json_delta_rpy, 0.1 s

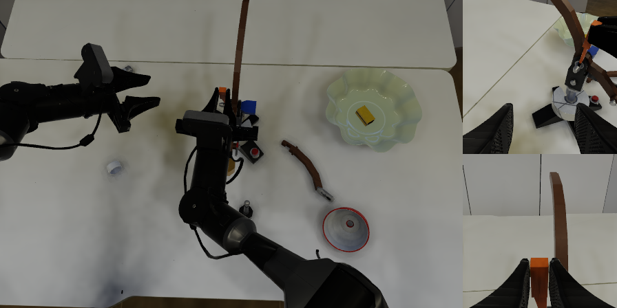R 476 33 230, 100 -3 -5, -3 -100 2, 12. L 478 171 226, 46 -78 -43, -86 -51 0, 44. Camera 106 -16 863, 38 3 -93, 9 -100 0

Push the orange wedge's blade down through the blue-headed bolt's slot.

{"right": {"grip": 0.00}, "left": {"grip": 0.45}}
